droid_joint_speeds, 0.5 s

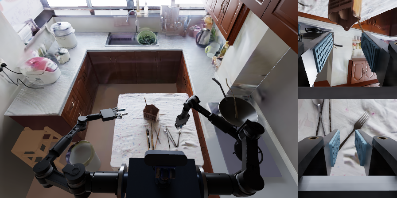R joints -3 69 -65 86 86 19, 487 -201 160, 4 -1 -100, 42 -91 2, 22. L joints 22 18 -81 14 -47 95, 580 271 259, 45 -82 -37, 86 51 -8, 42. Camera -127 60 1338, 62 1 -79, 1 -100 0

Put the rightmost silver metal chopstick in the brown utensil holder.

[-0.36, 0.56, 0.71, -0.18, -0.25, -0.05, 0.75, 0.00, 0.00, 0.00, 0.00, 0.00, 0.00, 0.47]
